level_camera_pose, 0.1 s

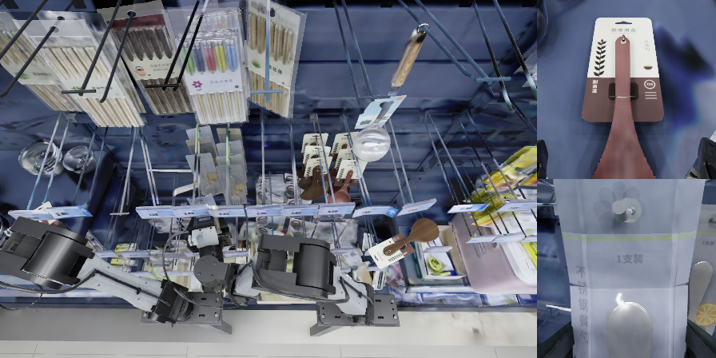R -169 745 318, -20 0 98, 98 -4 20, 62. L -663 876 296, -52 63 57, 74 -1 67, 93. Camera 1707, -1 87 49, 100 1 0
R458686330480500598598496520062 L334719324448563557574499567093

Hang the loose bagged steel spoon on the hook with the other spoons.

R457687331481499598598496519057 L334719324448563557574499567094
